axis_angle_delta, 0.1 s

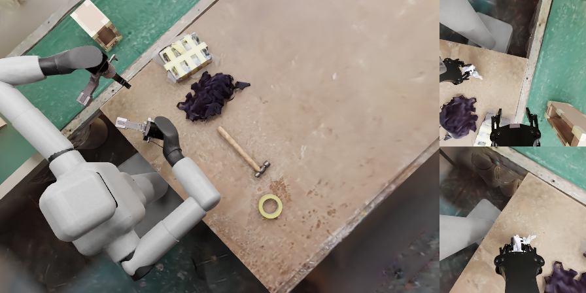R 220 187 84, -26 32 -91, 77 64 0, 19. L 271 397 197, 0 0 -100, -33 94 0, 69. Camera 399 -128 1449, 4 4 -100, 80 -60 0

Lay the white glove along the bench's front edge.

right position: -0.5 0.1 -1.3; rotation: -0.11 0.98 -0.17 0.3; gripper: 0.0
left position: 0.0 0.0 0.0; rotation: -0.09 0.61 0.79 0.1; gripper: 7.0
